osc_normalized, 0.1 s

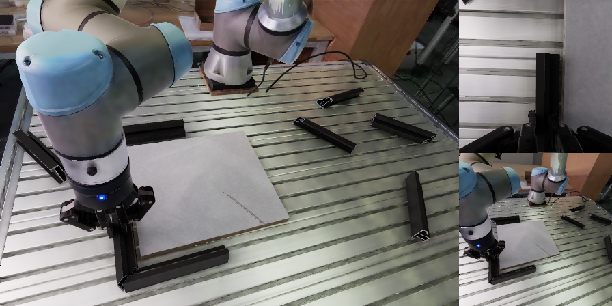R 480 -350 39, 1 0 -100, -3 100 0, 18. Camera 744 -295 494, -63 30 -72, 30 95 13

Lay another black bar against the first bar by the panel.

[0.000, 0.000, 0.000, 0.000, 0.000, 0.000, 1.00]
